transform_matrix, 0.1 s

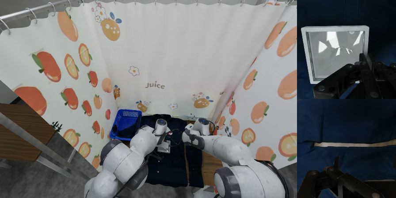R 429 -287 125, 0 3 -100, -99 10 0, 88. L 451 -24 66, -2 1 -100, 12 99 0, 7. Camera -50 42 1152, 70 3 -71, 4 -100 -1
right matrix: -0.105 -0.995 0.002 0.429 -0.994 0.105 0.030 -0.287 -0.030 0.002 -1.000 0.125; gripper: 0.088
left matrix: -0.992 0.125 -0.022 0.451 0.125 0.992 0.007 -0.024 0.023 0.004 -1.000 0.066; gripper: 0.007

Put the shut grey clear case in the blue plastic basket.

right matrix: -0.105 -0.994 0.003 0.429 -0.994 0.105 0.030 -0.287 -0.030 0.000 -1.000 0.125
left matrix: -0.994 0.108 0.004 0.455 0.108 0.994 0.000 -0.027 -0.004 0.000 -1.000 0.080; gripper: 0.000
